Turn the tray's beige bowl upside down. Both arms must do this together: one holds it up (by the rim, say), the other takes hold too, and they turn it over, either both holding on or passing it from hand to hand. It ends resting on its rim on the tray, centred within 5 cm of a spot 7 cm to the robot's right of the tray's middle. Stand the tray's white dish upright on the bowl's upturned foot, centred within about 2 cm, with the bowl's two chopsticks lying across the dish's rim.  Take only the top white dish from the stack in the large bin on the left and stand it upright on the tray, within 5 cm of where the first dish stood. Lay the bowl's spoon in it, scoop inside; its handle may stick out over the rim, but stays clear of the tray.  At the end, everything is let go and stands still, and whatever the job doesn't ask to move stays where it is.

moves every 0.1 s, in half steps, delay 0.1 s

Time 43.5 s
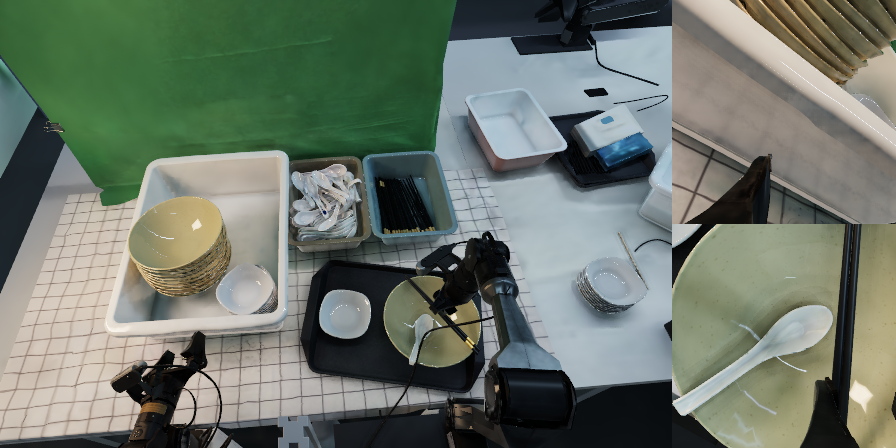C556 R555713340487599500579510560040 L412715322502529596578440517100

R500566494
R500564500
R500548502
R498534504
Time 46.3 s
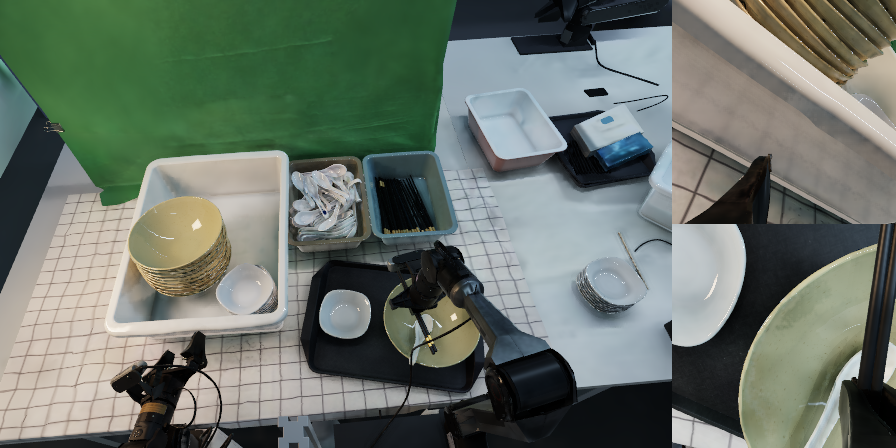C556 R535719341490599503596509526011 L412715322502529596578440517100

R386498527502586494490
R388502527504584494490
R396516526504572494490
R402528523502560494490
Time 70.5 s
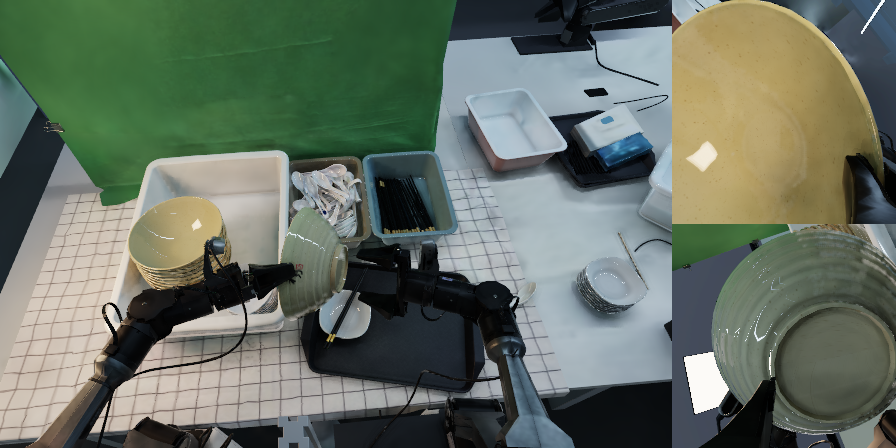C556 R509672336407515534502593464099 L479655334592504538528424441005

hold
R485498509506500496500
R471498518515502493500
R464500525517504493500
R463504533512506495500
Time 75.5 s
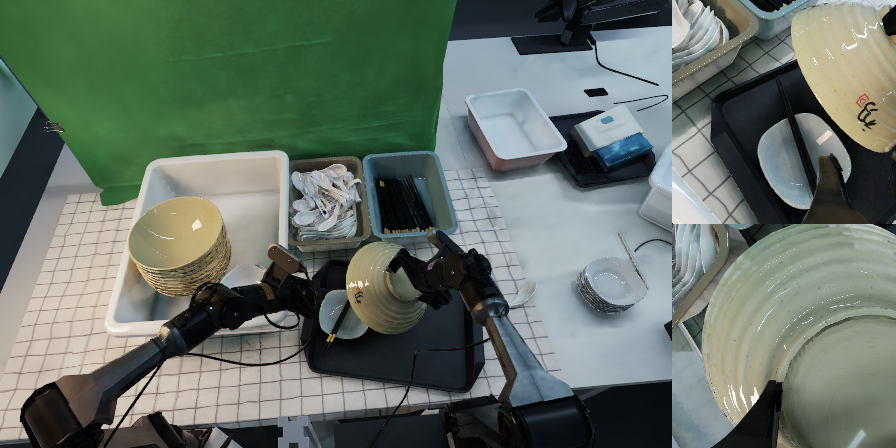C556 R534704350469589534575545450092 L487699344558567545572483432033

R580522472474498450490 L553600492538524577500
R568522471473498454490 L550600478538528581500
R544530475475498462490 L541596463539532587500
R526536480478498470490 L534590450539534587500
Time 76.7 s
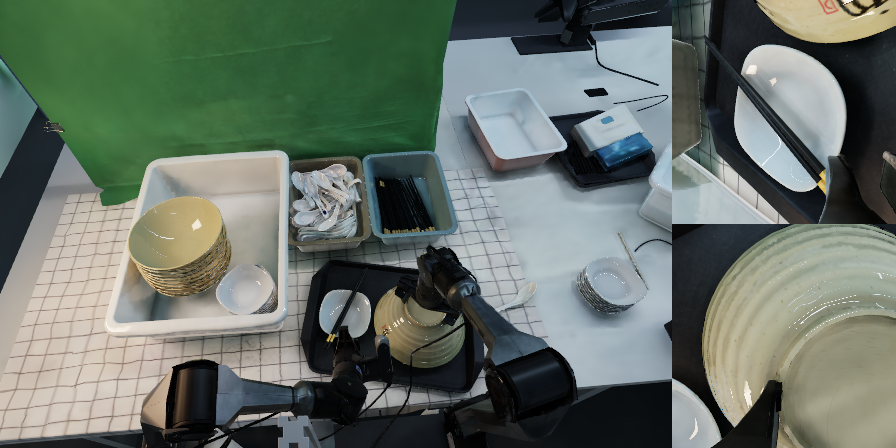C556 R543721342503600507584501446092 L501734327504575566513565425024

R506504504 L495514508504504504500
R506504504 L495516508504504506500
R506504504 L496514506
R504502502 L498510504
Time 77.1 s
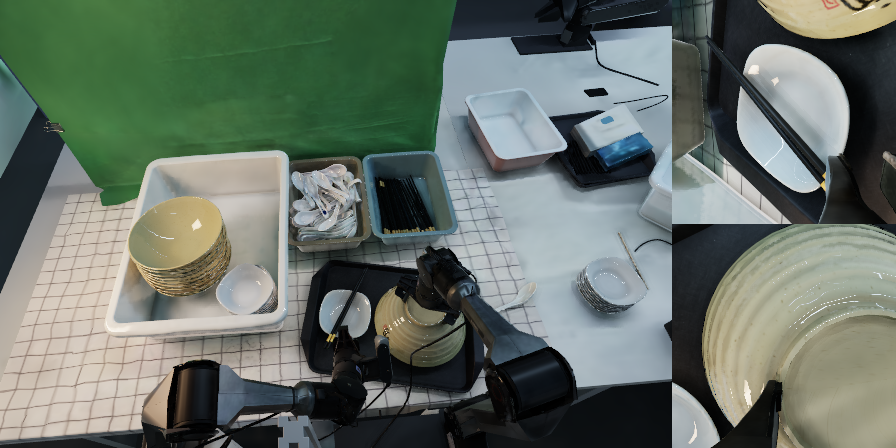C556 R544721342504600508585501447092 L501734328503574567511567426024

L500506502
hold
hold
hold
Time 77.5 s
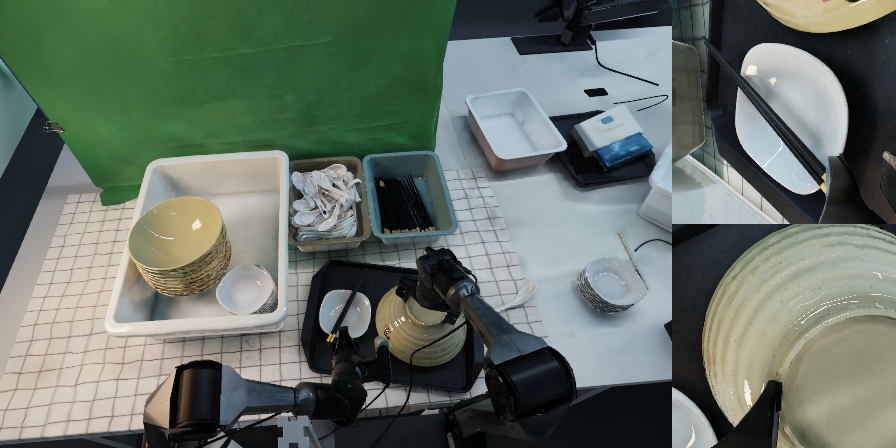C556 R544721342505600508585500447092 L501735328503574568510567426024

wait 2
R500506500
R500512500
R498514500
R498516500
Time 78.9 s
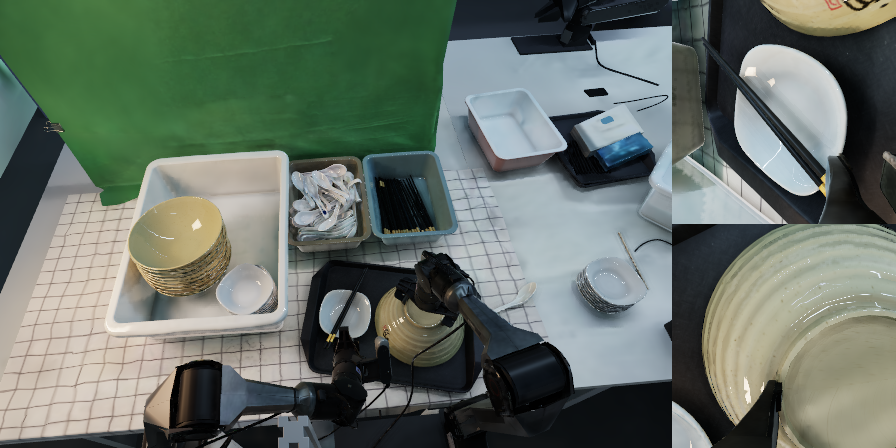C556 R544725343504599510585501447092 L501735328503574567510567426024

R502508494494500500507
R503508492
R501508492
R500506494
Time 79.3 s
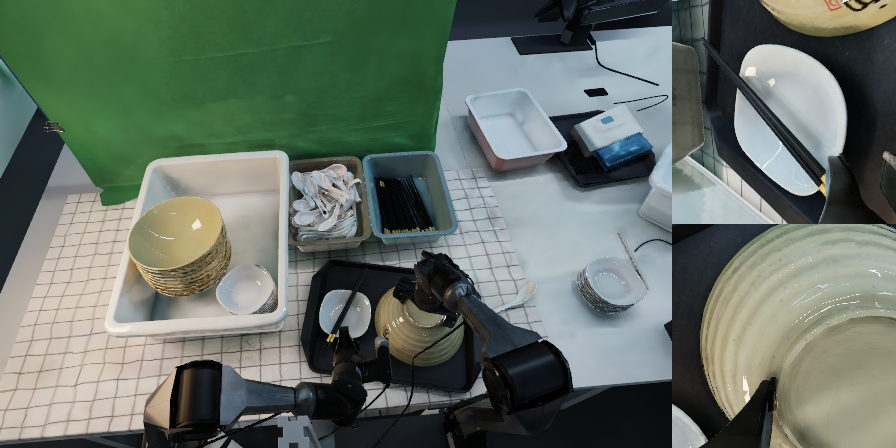C556 R544726343505599509585501447099 L501735328503574567510567426024

R500504494
R500504494
R500504496
R500504496
R500504498
R500500500
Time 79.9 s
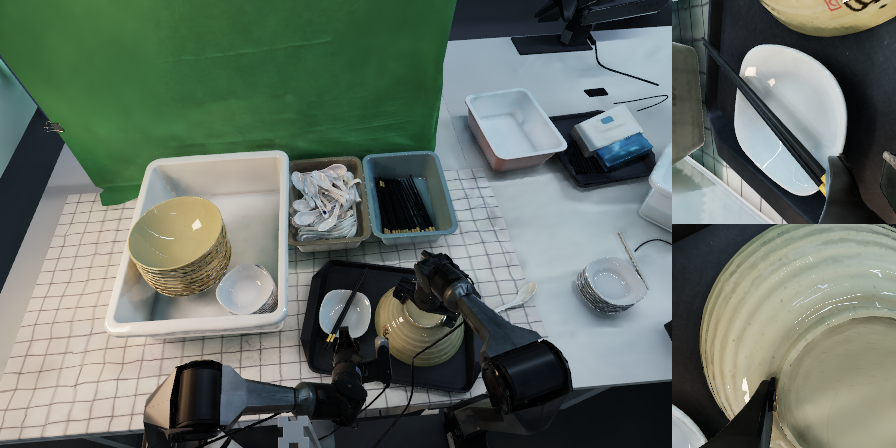C556 R544726343504600509585501447099 L501735328503574567510567426024

hold
hold
hold
hold
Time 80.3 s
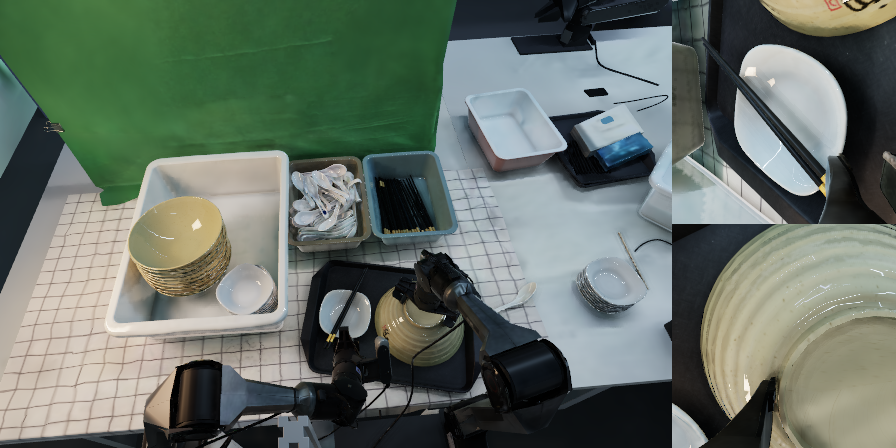C556 R544726343504600509585501447099 L501735328503574567510567426024

R502488498 L501514514
R502478498 L502530528500498500500
R502468500 L503538536
R500462502 L503536538
R508454507508506501500 L506528531
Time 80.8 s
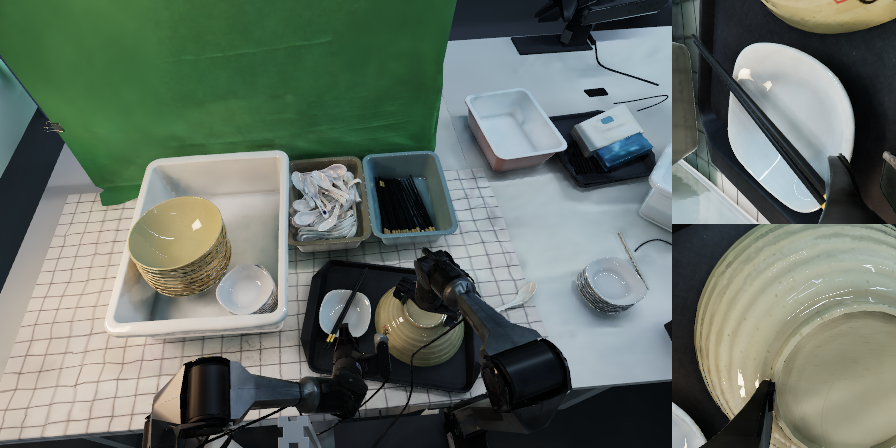C556 R544724342505600505585498447099 L501741332502574567510567426024

R517448507510510499500 L506520527
R553452510514528495492 L505512518
R587462515519542489492 L505506510
R619472517523554486488 L506500504
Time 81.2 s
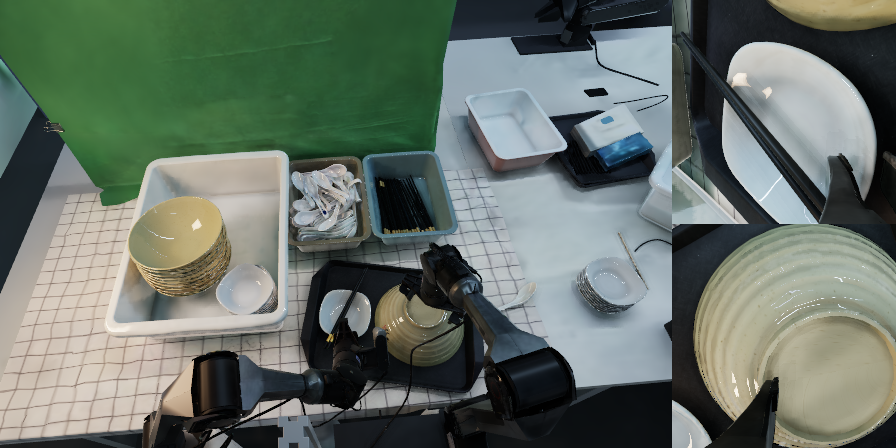C556 R548719343507600507580498440094 L500745336502574567510567426024

R635482516523558482491 L506498502
R641490515521550484488 L504496500
R641494517521540486492 L504496500
R641498519517524489490 L504496502502498498476
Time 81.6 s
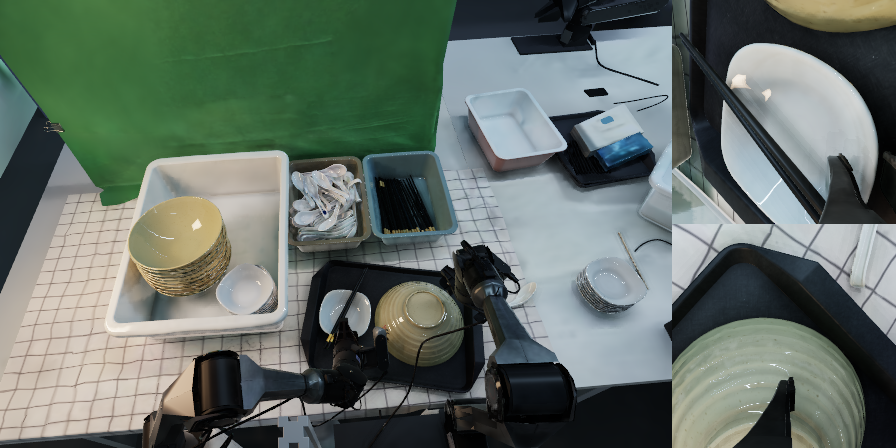C556 R569718344518598510557498418078 L500745336502574567510567426024

R641504519511510493494 L504496500500498498476
R595504515506500494500 L504496500500500498489
R547496518508496495500 L502502498
R513490517508496497500 L502502496
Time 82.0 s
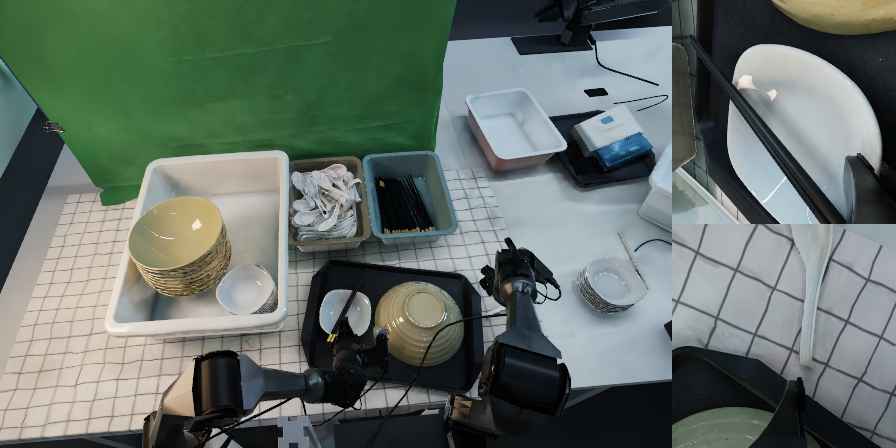C556 R589721344522597510550498413070 L501744337502573568511567427004

R505488516508498499500
R503488514508500499500
R503488514508500499500
R503490510508500499500
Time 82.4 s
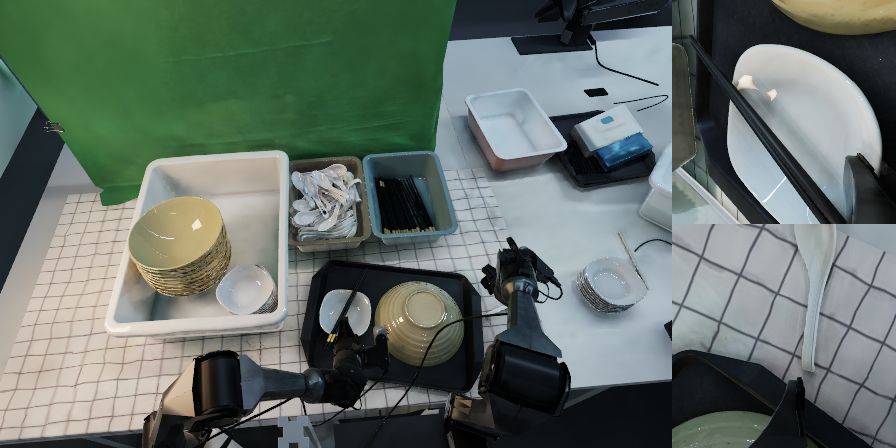C556 R589720345522597511550499414070 L501744337502573568511567427004

R503492508
R502492504
R500494502
R500494500
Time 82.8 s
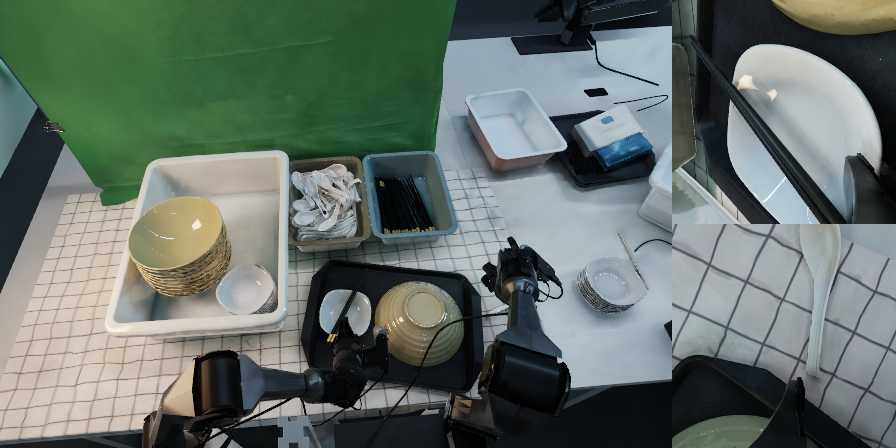C556 R590720346522597513550500414070 L501744337502573568511567427004

hold
hold
hold
hold
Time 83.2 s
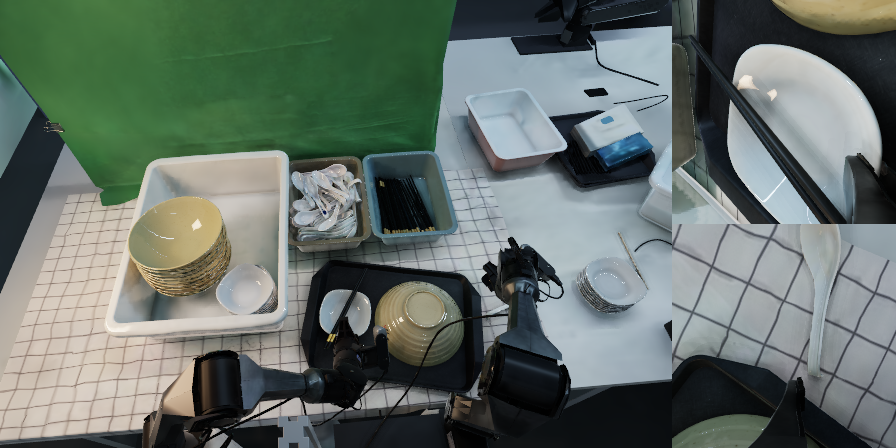C556 R590719346522597514550501414070 L501744337502573568511567427004

hold
L500484500504500502496
L500470500508502503496
L502448500510510505496
L504432498510518505497
L504422502510524507497
L508416507510526505497
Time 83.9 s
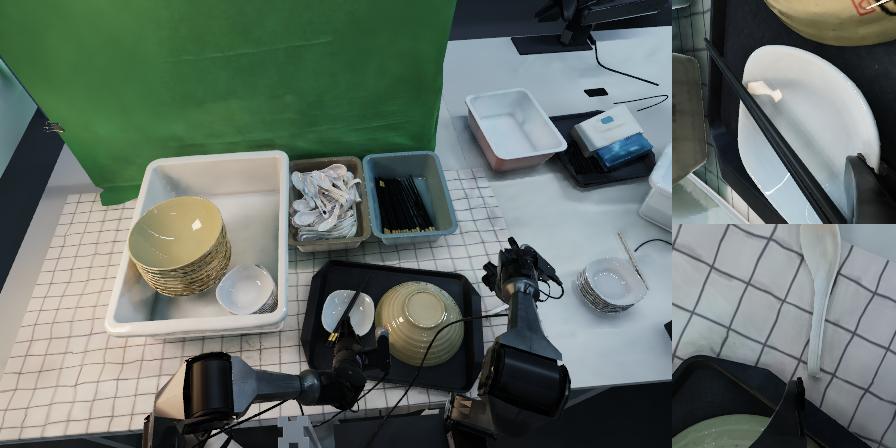C556 R590719346522596514550501414070 L502739335506573569506568427003

L520416506508532505497
L528418506508534503497
L542424507508536503497
L553424510506536500497
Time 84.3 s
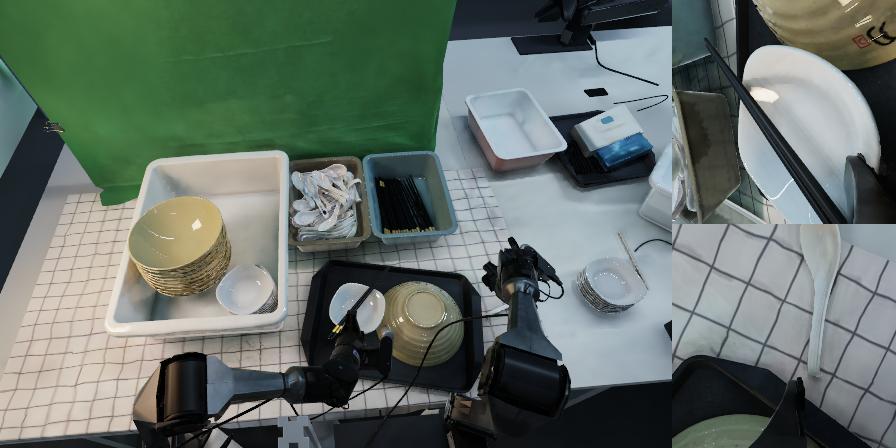C556 R590719346522596514550501414070 L507729334518572567492569428003

L565432511506536500497
L573440512506534498497
L577450512508532499497
L579462512508532501497
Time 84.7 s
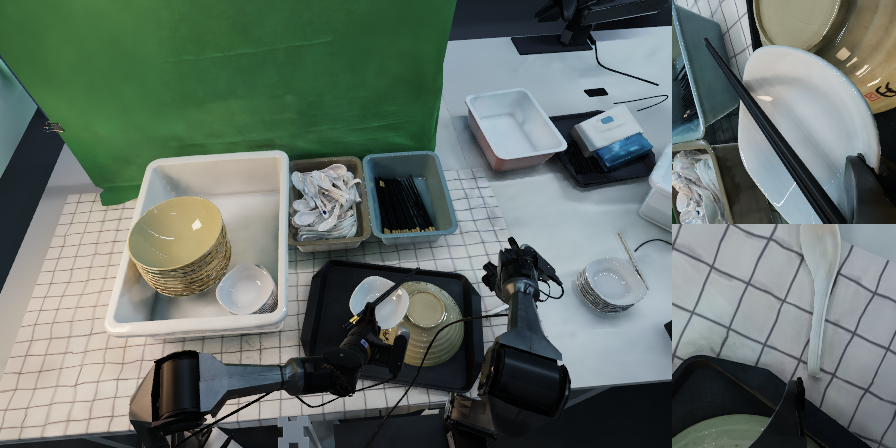C556 R590719346522596514550501414070 L518720334531571563479569431003

L579478512506530502497
L579484512506528502497
L579486512506528500497
L579488512506528500497
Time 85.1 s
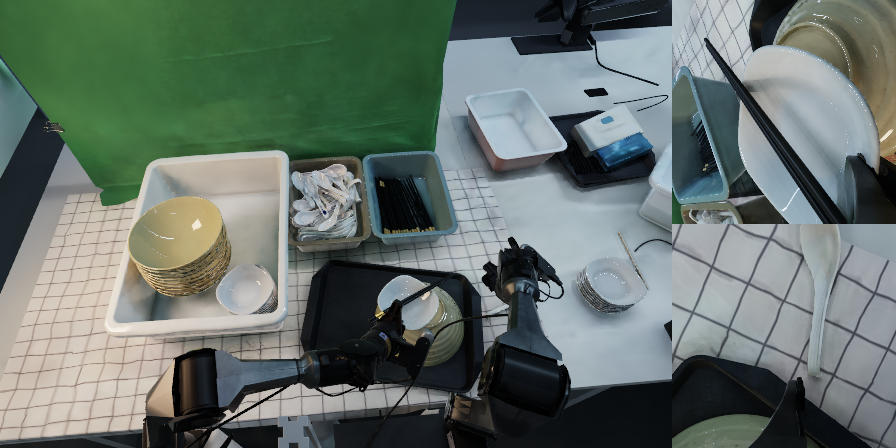C556 R590719346522596514550501414070 L532719334541571557468570436003

L553486512506518500497
L527486510506510500497
L507484513
L503484514
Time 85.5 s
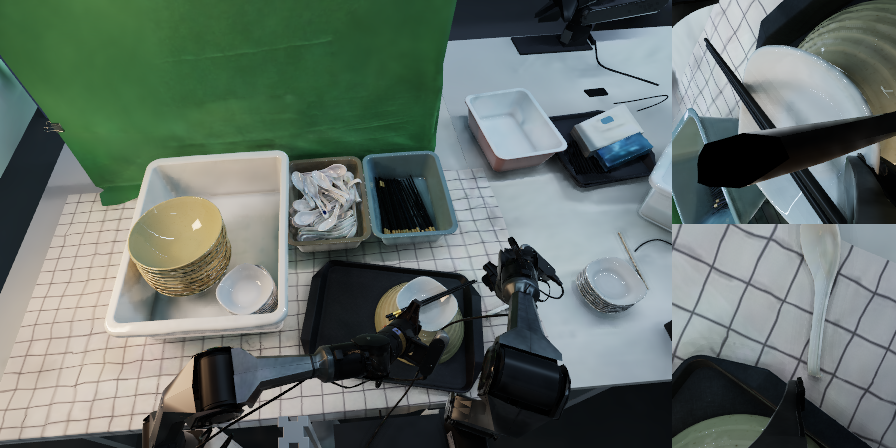C556 R590719346522596514550501414070 L540720334546571553461570439003

L503482514
L503482512
L501486510
L500492506
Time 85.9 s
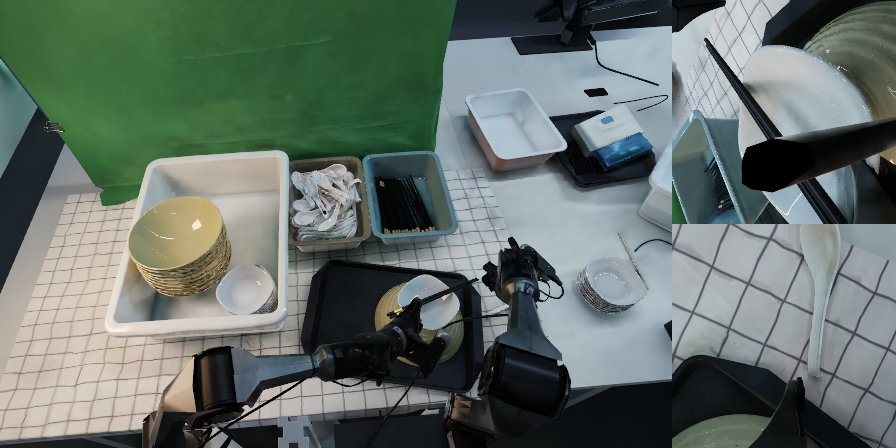C556 R590719346522596514550501414070 L540719334547571553461571441003

L498496504
L498496504
L498498504
hold
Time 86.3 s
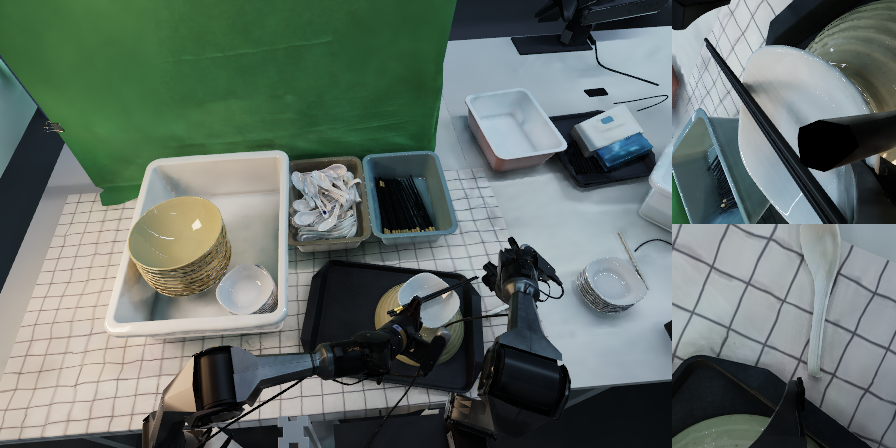C556 R590719346522596514550501414070 L540718335547570553462571441003

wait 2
L498504500
L498512500502500502497
L500516500
L500522498502500502497
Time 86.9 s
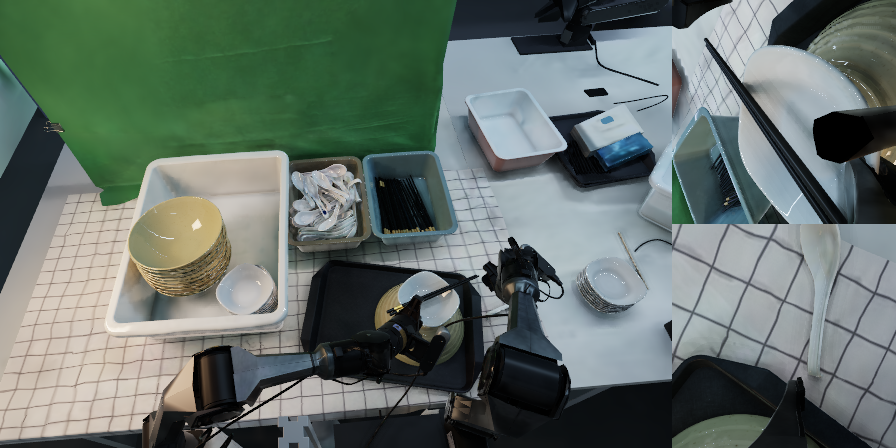C556 R590719346522596514550501414070 L540718336547570554461572442003

L498528496502502504497
L498528494
L501526492
L505526490
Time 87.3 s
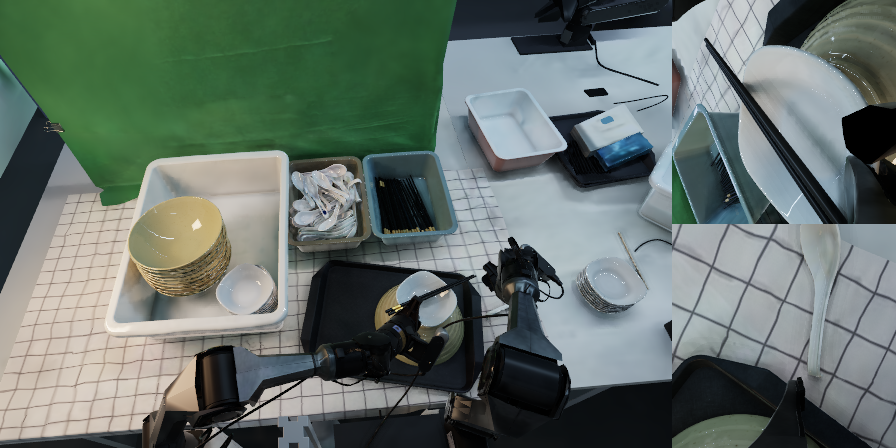C556 R590719346522596514550501414070 L539720337545569556460572443003

L505524490
L505524490
L503520490500502500521
L503516490500502500521
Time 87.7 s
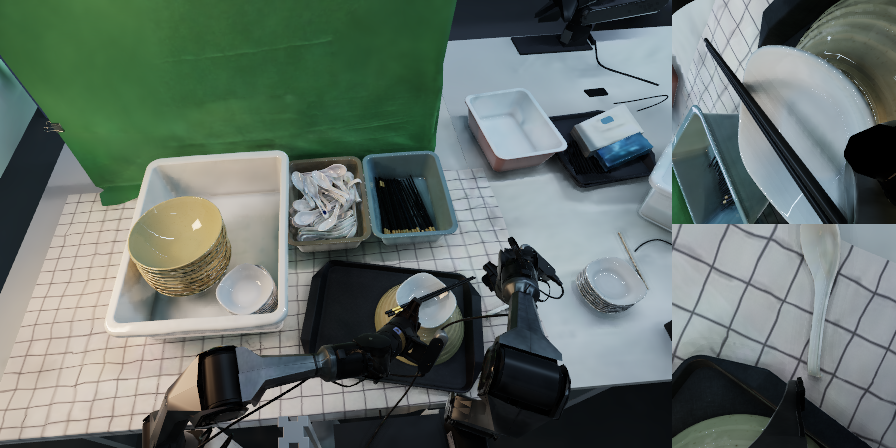C556 R590719346522596514550501414070 L539722337545569556460572443006

L503514490498502500515
L503516488
L501516486
L501516488
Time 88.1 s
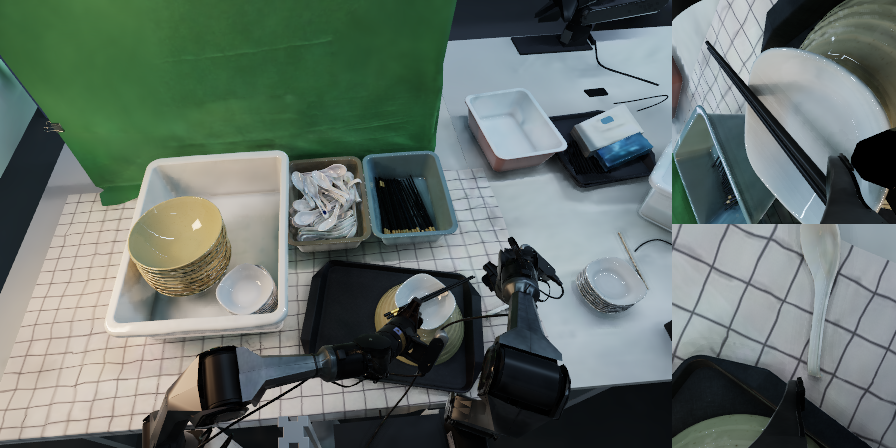C556 R590719346522596514550501414070 L540722337546568557460573444023

L501514492
L500508496
L500506498
hold
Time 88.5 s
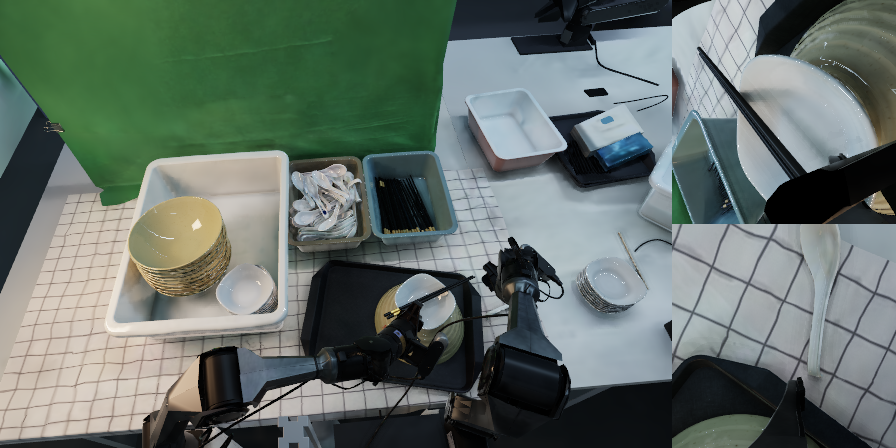C556 R590719346522596514550501414070 L540723336546569556460572444023

hold
hold
hold
hold
R504526506483506509477 L495490492
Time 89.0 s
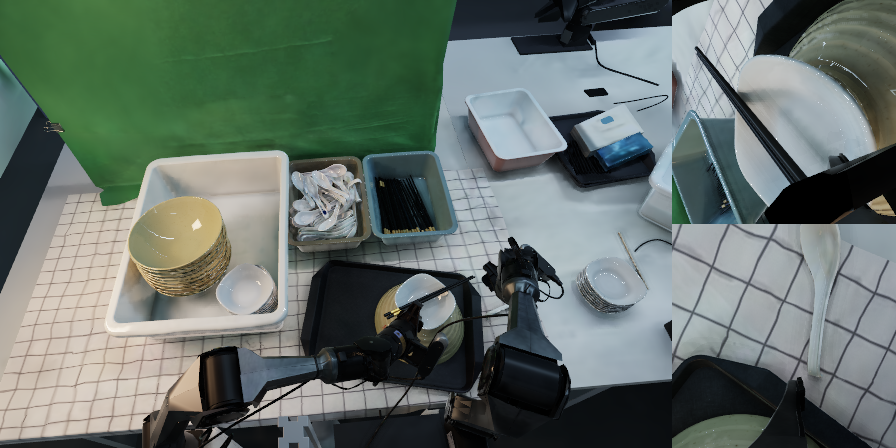C556 R590719346522596514550501414070 L540724336546569556460572444023

R509552515466514519477 L489480481
R509572515460516523471 L486470475
R505582508460516523482 L482456475
R502578502471512518492 L461434485500498502500
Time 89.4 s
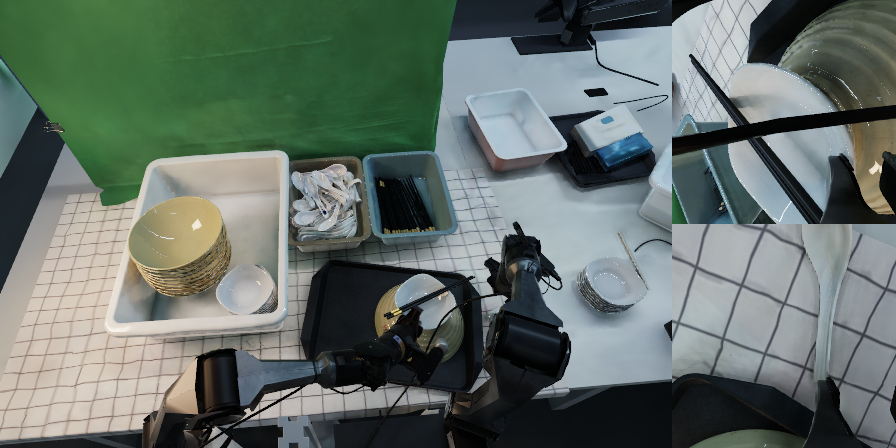C556 R592726350514599500545493411034 L539723332546570554458571444023

R502574502481508513500 L442416494498496504500
R500564500489506507500 L408416517495496512500
R500558502496502504500 L385426535491494515500
R500550502 L356444553486494521500
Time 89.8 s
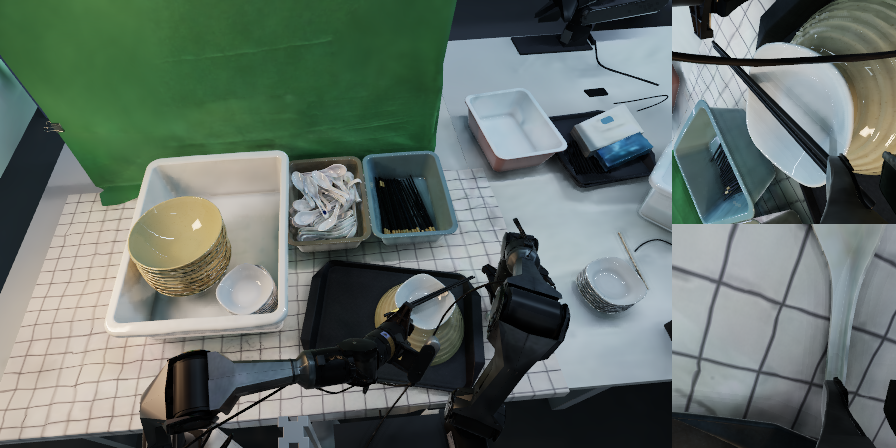C556 R592737351507599488542486411031 L531711330545572553457569442023

R498544498 L337456560482494525500
R498536494 L326462547480496525505
R498528494 L321464532478498524505
R499520492 L320472522480500525500
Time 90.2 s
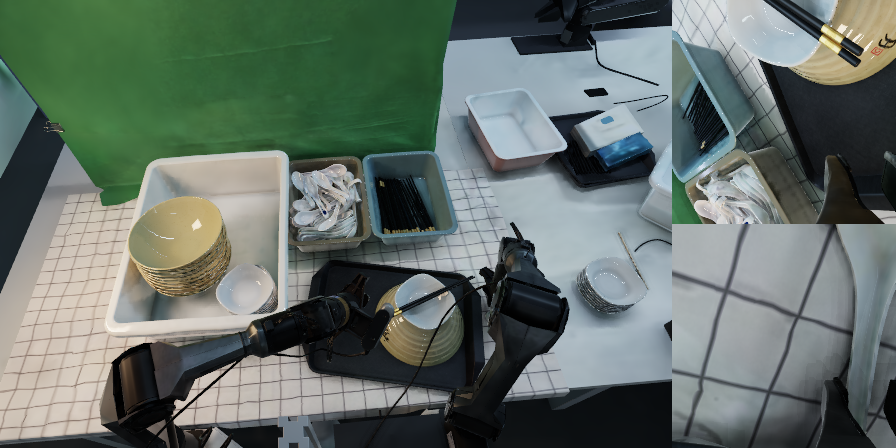C556 R592742351507599489543487411031 L505704340533582546453557433027

R499516492 L320480516482504527500
R499514492 L320494520486508529500
R499514492 L322502522488510531500
R499514492 L322512524491514535500
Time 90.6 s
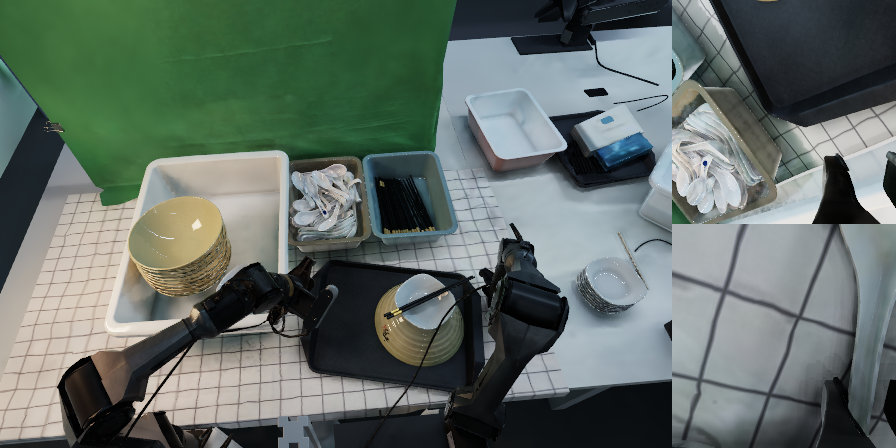C556 R592742351507599489543487411031 L476702344522590538445543428028

R498510494 L324518525491516537500
R500506496498502500469 L332530517487518535500
R500502498498502500469 L341538508483516533500
R500500500498500500484 L364554496478510530500
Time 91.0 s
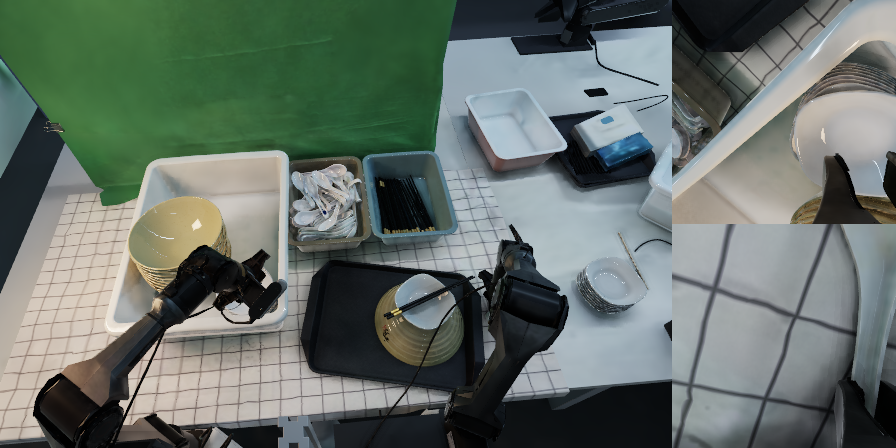C556 R592744351506599488542486410014 L447706349507595531434528430028

R500500500500500500489 L382564489474506528500
R502500502500500500489 L427546488481502519500
R502500502500500498489 L459526491487504511500
L479510492493502508500
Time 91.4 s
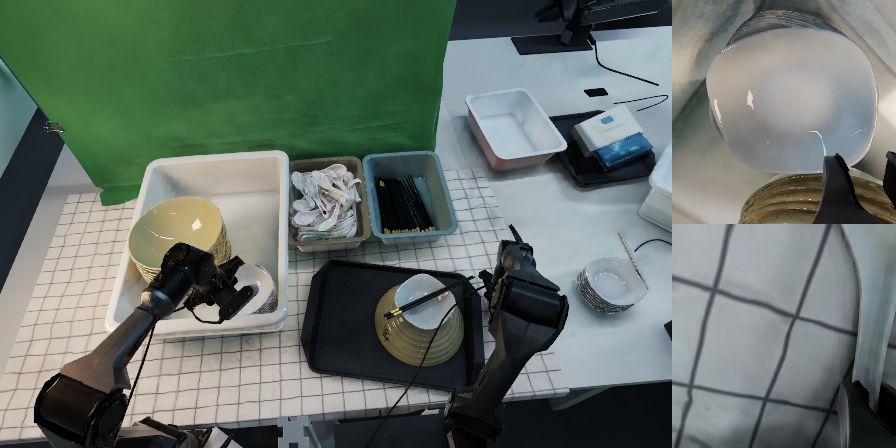C556 R592744351507599488541486410012 L431714348497598522431514429028

L486504493496502506500
L488504493496502506500
L486504493496502506500
L488504493496502506500
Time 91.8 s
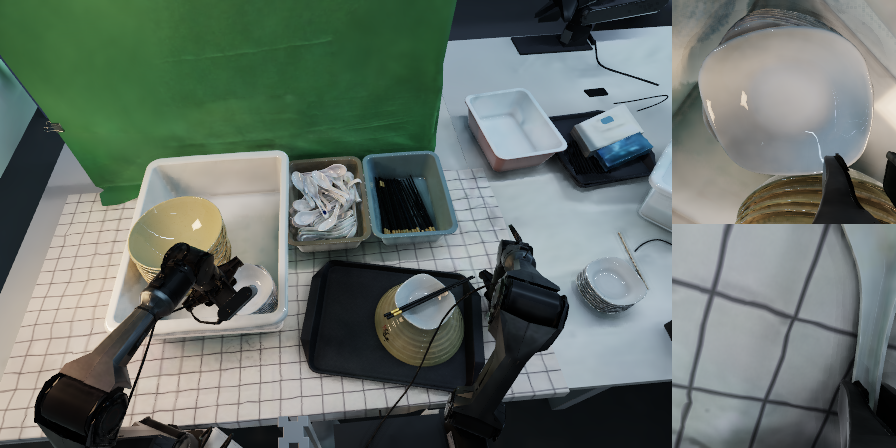C556 R592744351507599488541486410012 L431714348497598521430512430028

L492504495
L496502498
hold
hold
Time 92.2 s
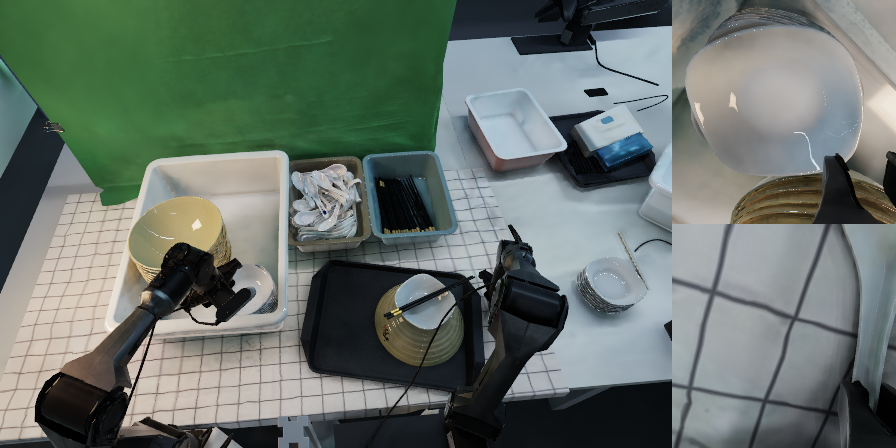C556 R592744351507599487541486410012 L429715347495598519429510430028

hold
L500524500490500501500
L498546498478500504500
L500556498474500504500
L502552498478500504500
L506536502486500501500
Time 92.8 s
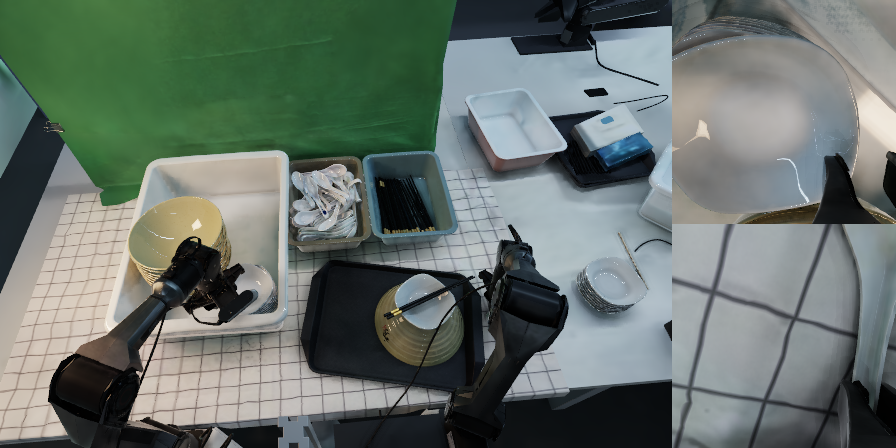C556 R592744351507599487541486410012 L428723346490599507429498430028

L508528505490498499500
L508518505
L510510507
L510502507
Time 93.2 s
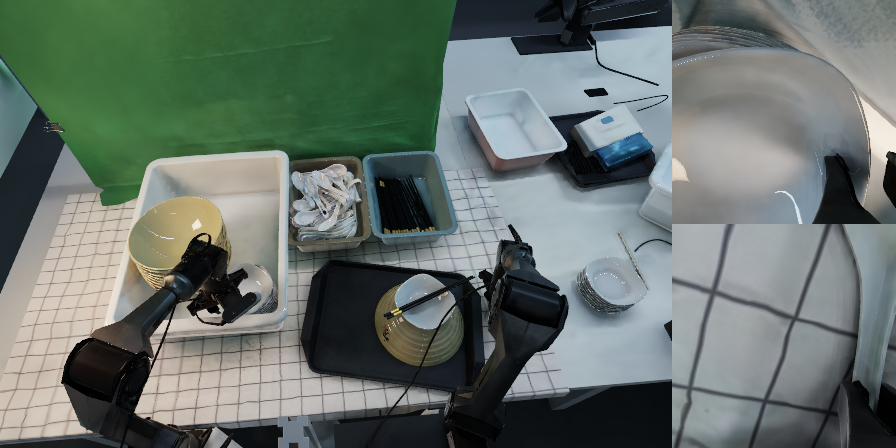C556 R592744351507599487541486410012 L427728345488599500429492430028

L510500507
L510500507
L510500507
L510500507500498496472
L510498507500498496472
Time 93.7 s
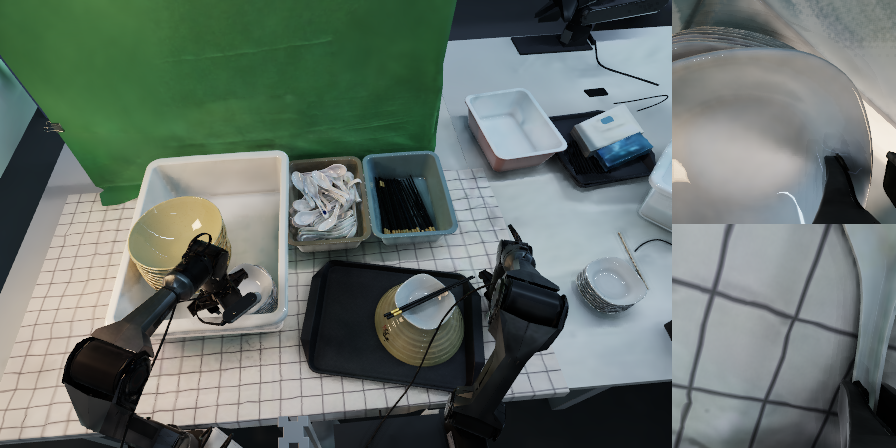C556 R592744351507599487541486410012 L428728345489599500429492430021

L506498504500500498486
L502502498498500500488
L500502498498500500489
L500502498498500500489
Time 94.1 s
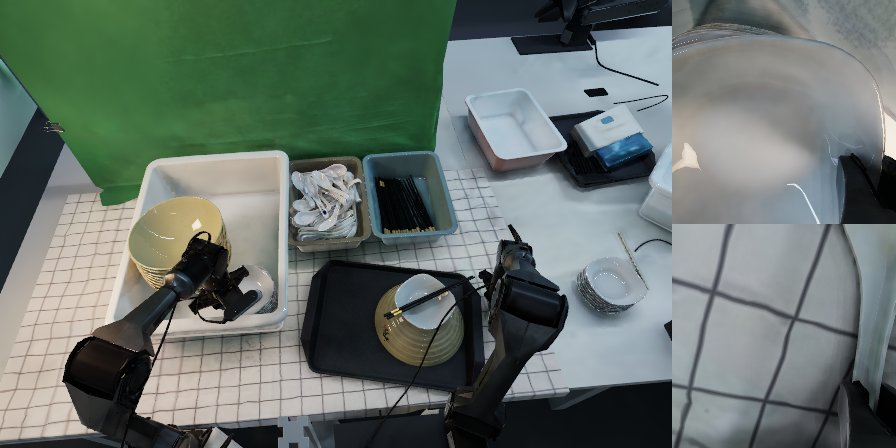C556 R592744351507599487541486410011 L428728346490599501429494430012

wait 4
L502490500506498498490
L504478502512498495490
L504466504519494491490
L506456506525492486490
L504450506532488480490
L504448506538486477492
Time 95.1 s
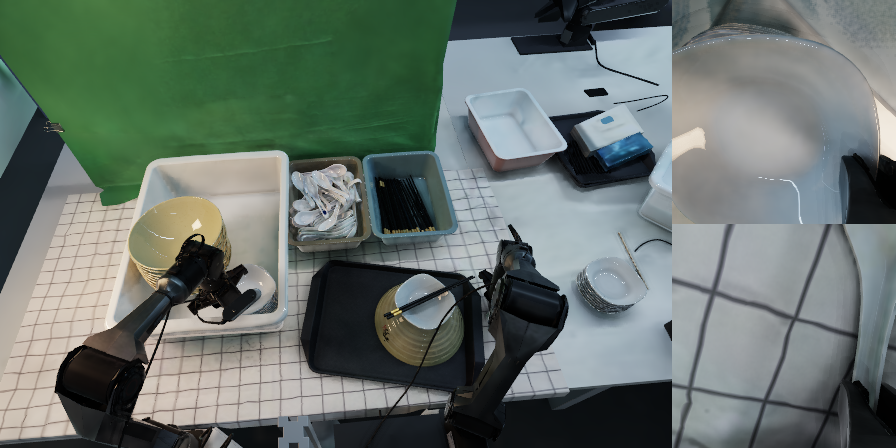C556 R592744351507599487541486410011 L430725346494600507430501428008

L506444506542484473493
L508438505546482469494
L508432501549480468495
L508428497549478466495
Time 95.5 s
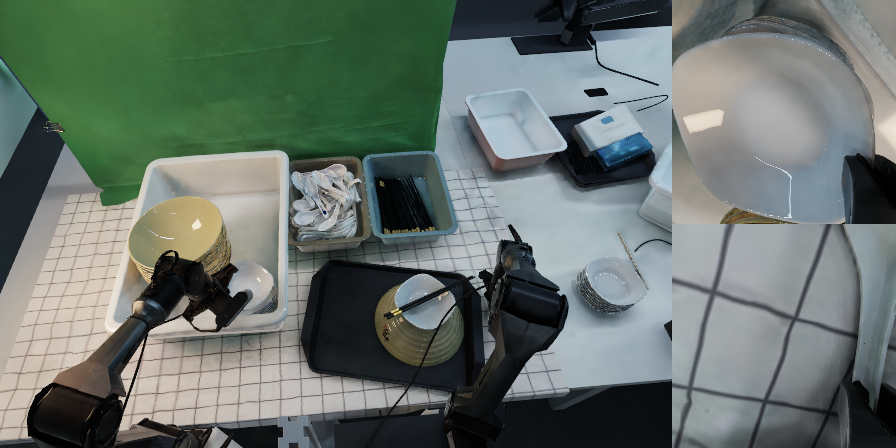C556 R592744351507599487541486410011 L430718346507597525438524425006

L510426495549478466495
L510424495549478464495
L520430504544478469495
L529434510538476471495
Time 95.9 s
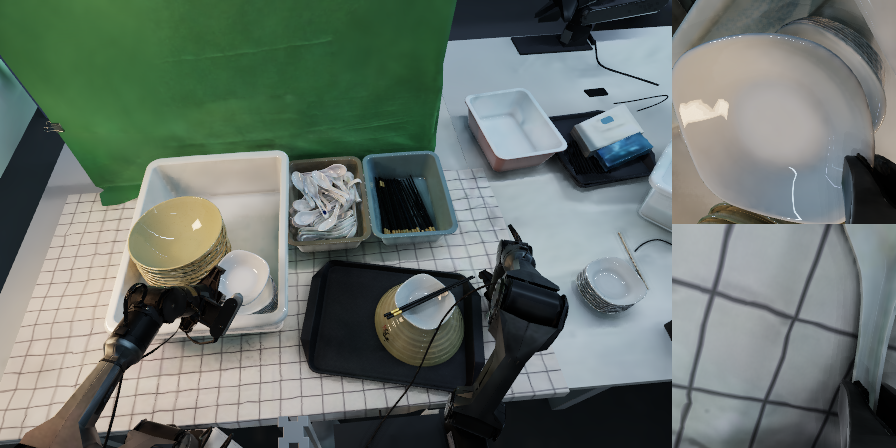C556 R592744351507599487541486410011 L432709344519587546453549427005

L548446524530476478495
L562454531523478486495
L581462536517480491495
L599466542513480493495
